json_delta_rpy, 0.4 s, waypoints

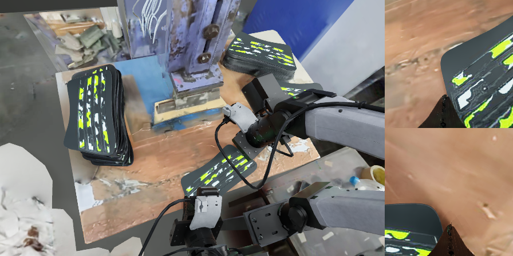R 201 -261 14, 11 8 -99, 43 -90 -2, 0. L 103 -80 14, 80 -4 -60, -21 -95 -21, 0. Camera 60 2 574, 36 -24 -90, -28 -95 14

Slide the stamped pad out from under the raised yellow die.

{"right": {"position": {"x": -13.7, "y": -3.6, "z": -2.0}, "rotation": {"roll": -1.8, "pitch": 0.7, "yaw": 3.3}}, "left": {"position": {"x": -22.0, "y": -15.9, "z": -1.1}, "rotation": {"roll": -3.5, "pitch": 0.5, "yaw": 4.3}}}
